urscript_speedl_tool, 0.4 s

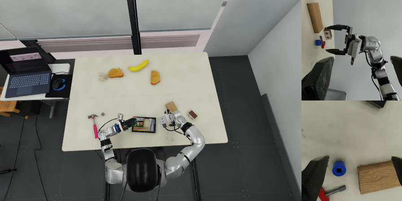R 118 1032 243, -22 97 9, -33 -17 93, 81. L -96 935 210, 91 -1 41, -1 -100 0, 73. Camera 1104, 0 94 35, 100 0 0

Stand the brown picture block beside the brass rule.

speedl(in_tool([-0.117, -0.032, -0.020, 0.07, -0.62, -0.33]), a=5) # right
rq_move(0) # right
speedl(in_tool([0.000, 0.000, 0.000, 0.00, 0.00, 0.00]), a=5) # left
rq_move(27) # left
